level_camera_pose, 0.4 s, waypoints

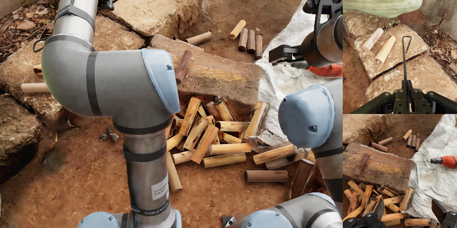R 302 481 415, -1 88 47, 100 1 0, 87. L -256 585 723, -62 77 -13, -36 -13 92, 7. Camera 903, 1 88 48, 100 -1 0
R576620354499588547600501500087 L436646431438577487464487592007

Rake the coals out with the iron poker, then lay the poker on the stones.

L427668443432572485467488594000
